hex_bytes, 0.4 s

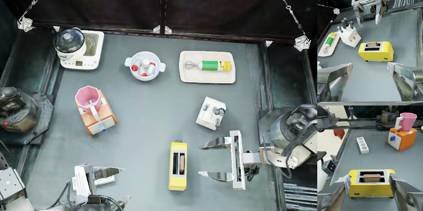R 132 700 153, -91 42 5, 6 2 100, 59. L -72 634 79, 76 53 37, 17 39 -90, 60. Camera 877, 2 91 41, 100 -2 0

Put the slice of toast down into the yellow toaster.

done
